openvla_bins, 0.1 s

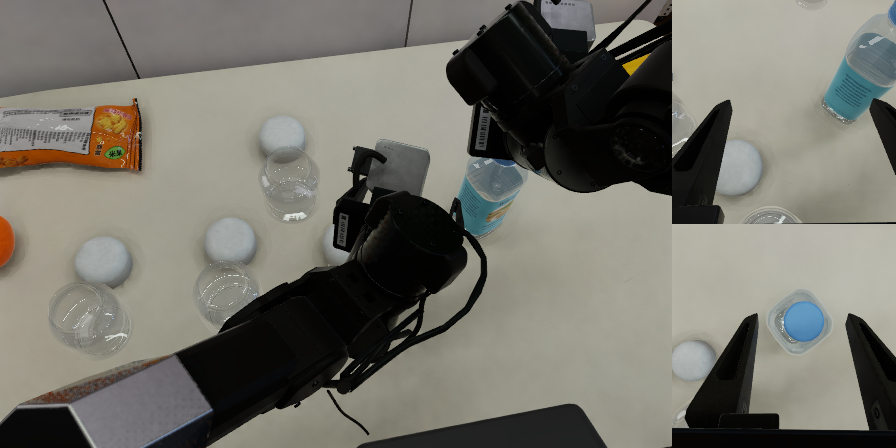R 172 -91 557, 7 -22 97, 99 11 -5, 57. L 74 -26 588, 31 -54 78, 95 24 -21, 89. Camera 664, 0 -45 -89

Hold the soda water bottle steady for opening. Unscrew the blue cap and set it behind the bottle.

128 128 128 128 128 128 148 144 130 130 144 125 119 234
